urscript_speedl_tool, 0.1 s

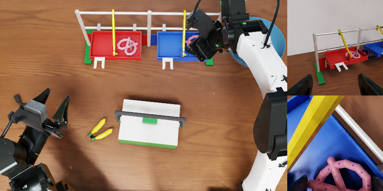R 159 774 449, -44 82 36, 66 2 75, 67. L -221 662 230, 37 3 93, 93 0 -37, 51. Camera 901, -1 94 33, 100 1 0

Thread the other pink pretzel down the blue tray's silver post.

speedl(in_tool([0.000, 0.000, 0.000, 0.00, 0.00, 0.00]), a=5) # right
rq_move(71) # right
speedl(in_tool([0.000, 0.000, 0.000, 0.00, 0.00, 0.00]), a=5) # left
rq_move(110) # left
